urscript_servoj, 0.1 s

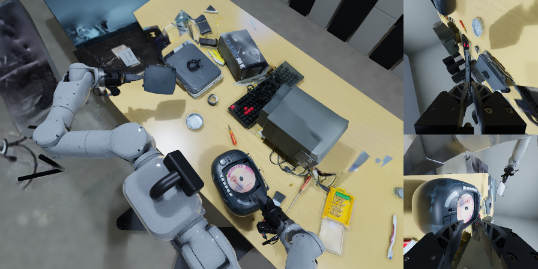R joints -89 21 58 -125 -38 -43 -22, 273 -162 199, 8 84 -54, 9 53 84, 29. L joints 170 -51 -160 -89 89 -49 60, 188 543 224, 87 -37 -32, -8 55 -83, 4. Camera -5 -173 1262, 22 30 -93, 81 -59 0
servoj([-1.5548, 0.3728, 1.0196, -2.1873, -0.6599, -0.7492, -0.3759]) # right
rq_move(160) # right
servoj([2.9748, -0.8976, -2.7949, -1.5482, 1.5488, -0.8469, 1.0474]) # left
rq_move(243) # left

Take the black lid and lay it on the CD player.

servoj([-1.7745, 0.2627, 1.2628, -2.1414, -0.3839, -0.8204, -0.1826]) # right
rq_move(157) # right
servoj([2.9822, -0.8621, -2.8562, -1.6546, 1.6912, -0.7363, 1.1858]) # left
rq_move(255) # left
